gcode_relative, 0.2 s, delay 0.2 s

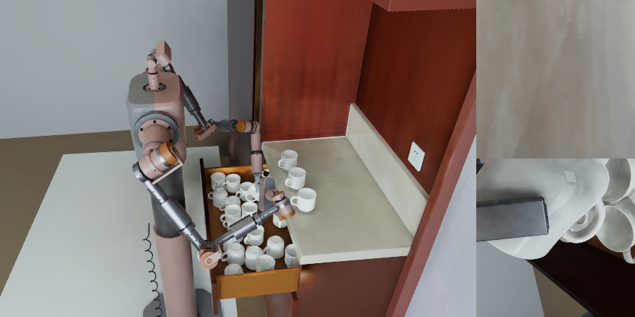R 409 -152 276, -6 80 -60, -14 -60 -79, 78. L 414 -73 237, -5 -62 -78, -12 -77 62, 77. Camera 111 -1554 1440, 12 82 -56, 99 -14 0

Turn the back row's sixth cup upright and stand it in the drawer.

T1 G91 G1 X-0.7 Y0.6 Z-1.4 A-1.4 B-5.4 C4.2 S78.0
T2 G91 G1 X1.0 Y1.7 Z-3.6 A0.6 B5.0 C6.2 S45.5
